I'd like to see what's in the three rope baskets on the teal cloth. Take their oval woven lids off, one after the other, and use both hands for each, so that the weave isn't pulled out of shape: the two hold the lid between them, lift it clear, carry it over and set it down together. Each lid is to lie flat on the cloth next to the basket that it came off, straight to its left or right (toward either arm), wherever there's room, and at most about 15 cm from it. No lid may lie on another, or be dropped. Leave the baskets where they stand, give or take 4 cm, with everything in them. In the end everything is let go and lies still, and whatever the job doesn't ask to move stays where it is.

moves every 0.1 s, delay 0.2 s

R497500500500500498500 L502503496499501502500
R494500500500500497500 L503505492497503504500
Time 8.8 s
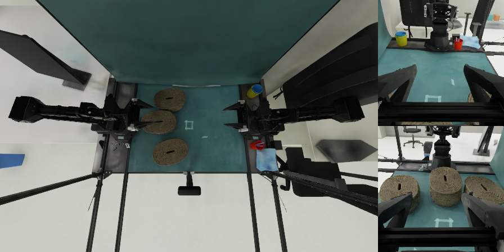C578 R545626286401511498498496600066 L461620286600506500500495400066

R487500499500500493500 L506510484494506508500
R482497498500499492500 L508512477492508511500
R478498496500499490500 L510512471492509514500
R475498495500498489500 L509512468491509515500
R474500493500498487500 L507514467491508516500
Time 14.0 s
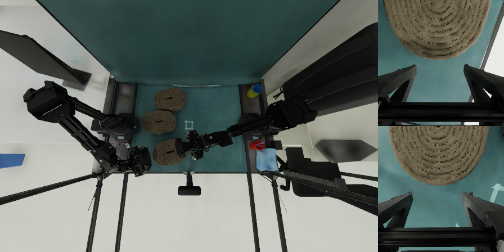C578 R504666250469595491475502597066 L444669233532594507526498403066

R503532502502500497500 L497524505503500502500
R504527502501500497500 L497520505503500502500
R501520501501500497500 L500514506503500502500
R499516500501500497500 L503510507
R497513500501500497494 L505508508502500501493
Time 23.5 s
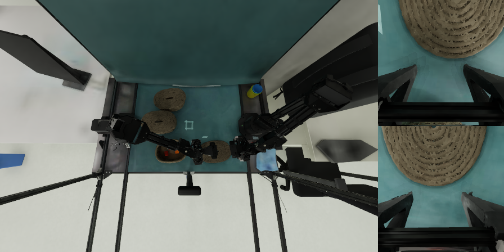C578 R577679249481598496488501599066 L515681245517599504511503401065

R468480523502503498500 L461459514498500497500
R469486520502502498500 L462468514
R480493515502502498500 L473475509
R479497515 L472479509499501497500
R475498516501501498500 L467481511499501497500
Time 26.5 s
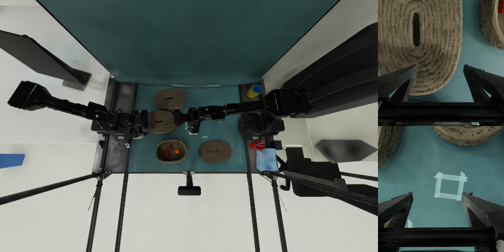C578 R499666286470595496490501599066 L436661281532595505510501401065

R479504515 L470508510
R488502510 L481508505
R490502507 L484508503
R490502507 L484508503
R491502507 L484508503
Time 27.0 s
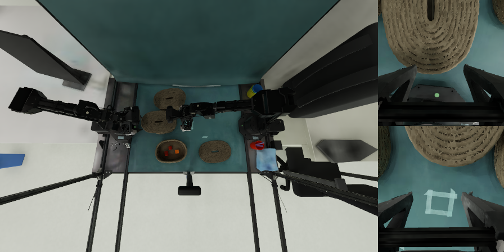C578 R491667290470595496491501600066 L428662285533594505511502401065

R492501507 L486508503
R494500507 L487508502
R495501506 L488508501
R495501506 L489508501
R495501506 L489508501499501502500
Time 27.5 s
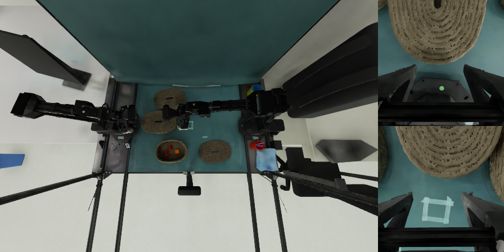C578 R486668292470595496490501600066 L423662288533594505511502401065

R497500505 L491507500
R499500505 L494507499499501503500
R501500503 L496507497499501503500
R502500503 L496507497499500503500
R502500502 L497507497499501503500
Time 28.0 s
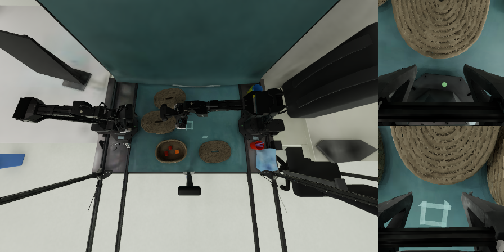C578 R485668293470595496490501600066 L421662289533594505511502401065

R502500502 L497506497499501503500
R502500502 L498505498499501503500
R502499502 L499504498
L499503499
hold
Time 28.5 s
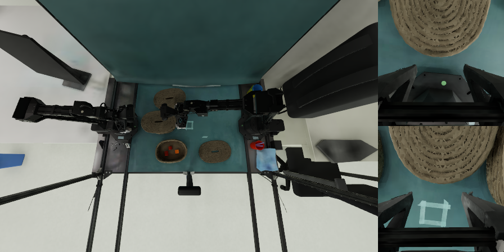C578 R485668293471596496491501600066 L420664288531595504510501401065

hold
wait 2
R499511502 L501510502
R499521504 L501519503
R499522504 L500517503
R501525503 L501514503
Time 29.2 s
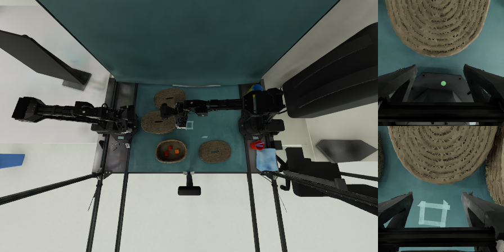C578 R484670294470595496491501600066 L420667288531595504509501400065

R501525502 L501513502
R502525501 L501513502
R502519500 L501509501
R499513500 L504505502
R497509499 L506502502
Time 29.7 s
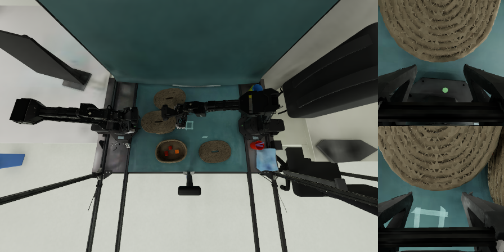C578 R484677295470595496491501600066 L421673289531595504509501400065

R494506498500499499494 L507500502500499499494
R491502498500499500494 L508499502500499499494
R490501498 L510498502
R493501498 L508497502
R495500498500500500484 L507495501500499499484
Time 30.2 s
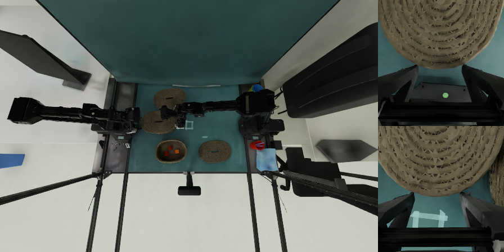C578 R482679295471596496491501600061 L423674289530595504509501400060

R496499499500500500484 L508493501500499498484
R497500499500500500491 L507493501500499498491
R498500498 L506494501
R498501498 L505494501
R498501498 L505494501
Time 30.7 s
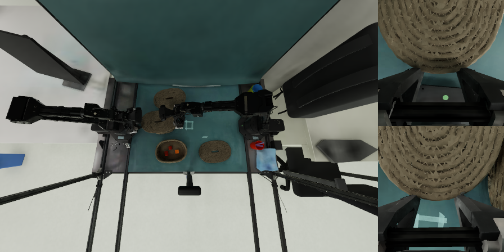C578 R481678295471596496490501600045 L423675289529596504509501400045

R498501498 L506494501
R498501498 L505494501
R497500499 L504495501
R497500498 L503497501
R497499498 L503497501
R498499499 L503497501
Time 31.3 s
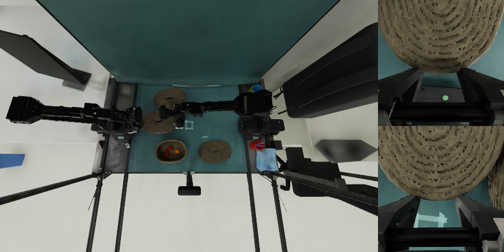C578 R481678295472596496490501600045 L424674289529596504510501400045

R497499498 L503497501
R496496498 L504495501
R495493498 L505492500
R496486498 L505487501
R495479498 L505483500
R495472497 L504479500
R494465497 L504477500
R494462497500500504500 L504477500
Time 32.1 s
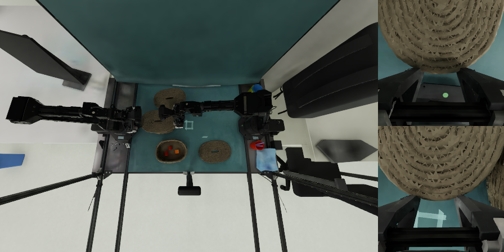C578 R481676296474597496490502599045 L424670289528596504510501400045

R494458497500501505500 L503477500
R494465496500500505500 L503484500
R494472496500500505500 L503491500
R494478496500500505500 L503496500
R494479496500500505500 L503496500
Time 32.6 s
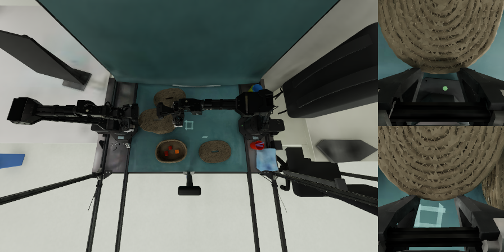C578 R482669296476597496490502600045 L424663290528596504510501401045

R494480496500500505500 L503496500
R494481497500501505500 L503496500
R494481496500500506500 L503497500
R494481496500500506500 L503497500
R494481495500500506500 L503497500
R494482496500500505500 L503497500
R494482495500500505500 L503497500
R494482495500500505500 L503497500
R501482496500500505500 L510497500
R507482495500501505500 L517497500
R521485495500501504500 L530496500500501499500
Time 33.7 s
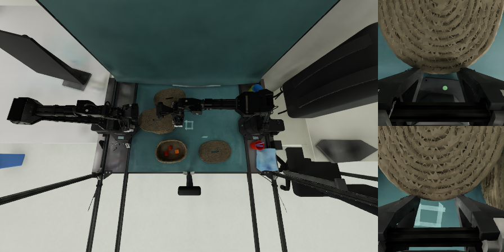C578 R482668296476597496490502600045 L425663289528596504510501401045

R530487494500501503500 L539495500
R536488493500501502500 L545495500500502499500
R538489493500501502500 L547494499500502499500
R536491493500501502500 L545494499500502499500
R536492493500501501500 L545493499500502499500
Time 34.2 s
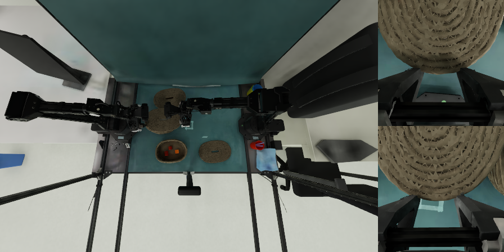C578 R496667295477597497492501600045 L438663290524597503509501400045

R537494493 L546493499500502499500
R537495493500501501500 L546493498
R537496494 L547492498500502498500
R538497494500501501500 L549491498500502498500
R538498494500501500500 L548490499500502498500
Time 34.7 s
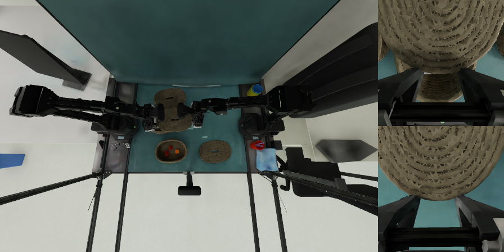C578 R514666294480598498493501600045 L455663290520598503507501400045

R537498494 L547490498500502499500
R538499494500501500500 L548490498
R536500495 L547490499500502498500
R536504495500501501500 L547492499500502497500
R537507496 L547495498500501497500
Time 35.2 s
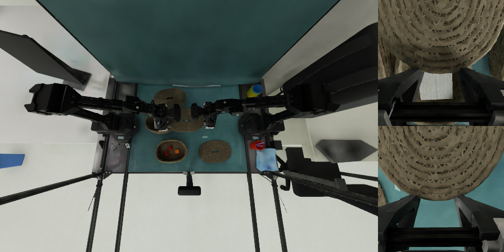C578 R534667293483599498495501600045 L475663290516599502505501400045

R536509496500500501500 L546495498500501497500
R533515496 L544501498500501496500
R531521497 L542506499500500495500
R529523498 L540508498500500495500
R524529498 L534515499500500495500
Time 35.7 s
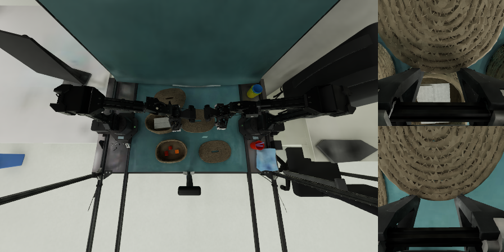C578 R549671293484599499497501600045 L490668290513599502505501400045

R518534498 L529520498500500494500
R514535498 L525522498500500494500
R510535498 L520519498500500494500
R506531498 L516514498500500494500
R504527498 L514507498500500493500
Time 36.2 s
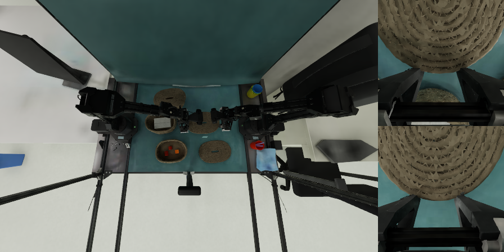C578 R558683292482598499496501600045 L499683290513599502504501400045

R502522499 L512503498500500493500
R501517499 L510499498500500494500
R499514499 L508498498500500494500
R499512498 L507496498500500495500
R499512499 L507496498500500495500
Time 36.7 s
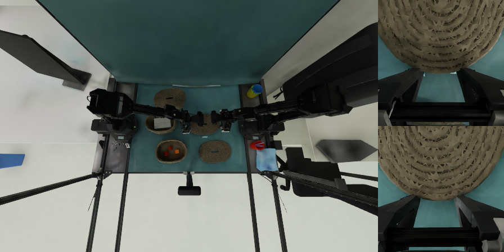C578 R560691292483599499497501600045 L501690290514599502504501400045

R498511499 L507495498500500495500
R499511499 L507496498500500494500
R499510499 L506496498500500495500
R499508499 L507493498500500495500
R499506499 L506490498500500495500
